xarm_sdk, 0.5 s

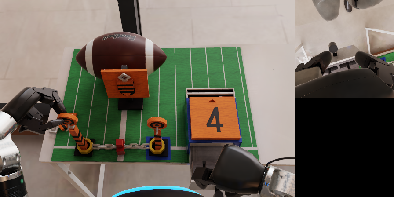R 164 -118 117, -2 22 -97, 26 94 21, 41, tips -14 59 130, -15 108 127, -48 44 59. L 311 211 181, -9 -72 -69, 99 -11 -2, 9, tips 6 79 121, 8 95 127, 47 44 55. Camera 3 -6 757, 52 3 -85, -3 -100 -5
right.set_servo_cartesian([163.7, -118.0, 116.7, 167.8, -4.3, 165.4])
right.set_gripper_position(363)
right.move_thumb(-13.9, 58.5, 129.6)
right.move_index(-14.9, 107.8, 126.7)
right.move_middle(-48.2, 43.9, 59.0)
left.set_servo_cartesian([311.3, 211.0, 180.7, -178.7, 46.7, 84.5])
left.set_gripper_position(76)
left.move_thumb(6.4, 79.3, 120.7)
left.move_index(7.7, 94.6, 126.7)
left.move_middle(47.4, 44.3, 54.9)

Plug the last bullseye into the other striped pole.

right.set_servo_cartesian([153.8, -131.6, 94.9, 173.7, 19.8, 173.0])
right.set_gripper_position(412)
right.move_index(-14.9, 107.7, 126.7)
right.move_middle(-48.2, 43.9, 58.9)
left.set_gripper_position(0)
left.move_thumb(6.6, 78.6, 120.9)
left.move_index(7.7, 94.7, 126.7)
